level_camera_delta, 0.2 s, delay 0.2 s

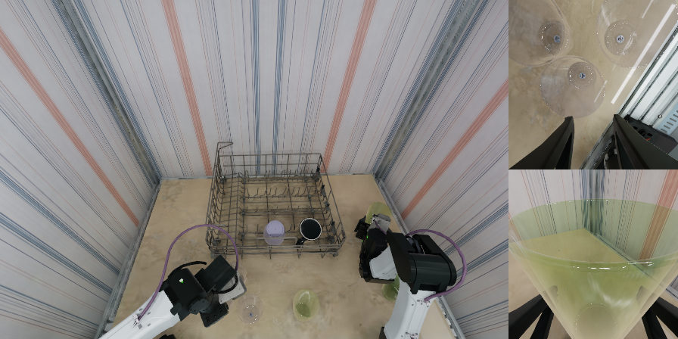R 457 819 489, 48 19 86, 87 0 -49, 72. L -130 752 184, 11 98 14, 50 7 -86, 34. Camera 898, -2 72 70, 100 3 0

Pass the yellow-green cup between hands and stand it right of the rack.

R500500500500499500519 L510520497500500500505
